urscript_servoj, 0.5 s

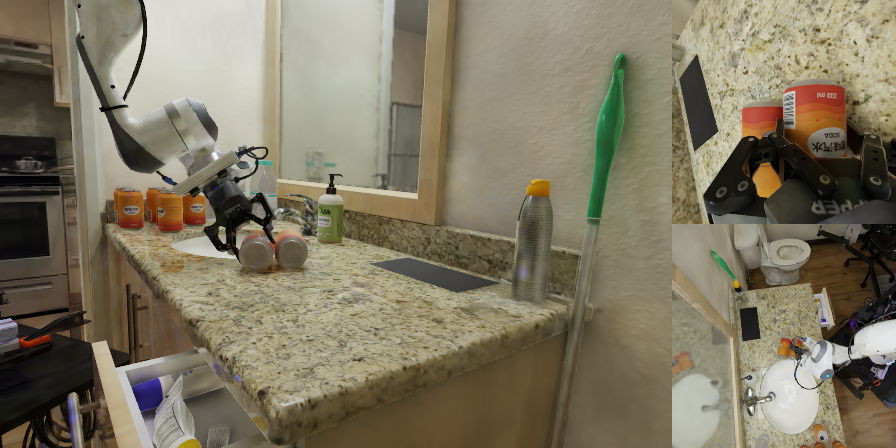R joints -21 18 -15 -134 -76 148 10, 399 -386 32, -10 -65 -76, -40 72 -56, 65. Camera -294 -838 211, 92 38 -15, 38 -92 3
servoj([-0.3586, 0.3138, -0.2639, -2.3344, -1.3180, 2.5747, 0.1713])
rq_move(57)

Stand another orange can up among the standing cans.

servoj([-0.3598, 0.2305, -0.2465, -2.3820, -1.2828, 2.5422, 0.1232])
rq_move(177)
